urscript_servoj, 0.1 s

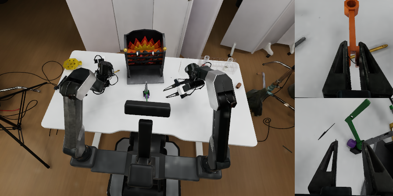R joints 17 128 -89 48 64 -124, 318 -87 137, -22 87 -45, 70 46 55, 32. L joints -13 124 -51 -40 26 -15, 491 294 88, 84 25 -48, 28 -96 -1, 16. Camera -163 -15 902, 50 3 -87, 8 -100 1
servoj([0.2887, 2.2412, -1.5448, 0.8418, 1.1255, -2.1612]) # right
rq_move(169) # right
servoj([-0.2251, 2.1686, -0.8843, -0.7058, 0.4509, -0.2587]) # left
rq_move(212) # left

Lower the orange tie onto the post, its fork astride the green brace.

servoj([0.3028, 2.2097, -1.4983, 0.7370, 1.1424, -2.1463]) # right
rq_move(171) # right
servoj([-0.2910, 2.1043, -0.8438, -0.6890, 0.4715, -0.2710]) # left
rq_move(255) # left
